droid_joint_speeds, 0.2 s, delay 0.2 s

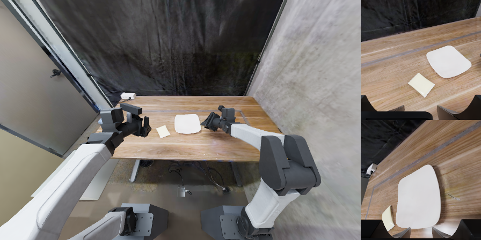R joints 3 110 72 2 -24 34, 490 -129 107, 71 45 -54, -2 -76 -65, 38. L joints 3 73 60 -19 20 14, 377 222 221, 82 -29 -49, -35 -93 -3, 59. Camera 30 15 650, 69 3 -72, 2 -100 -2

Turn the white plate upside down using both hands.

[-0.10, 0.26, -0.33, 0.63, -0.22, 0.58, 0.49, 0.00, 0.00, 0.00, 0.00, 0.00, 0.00, 0.21]
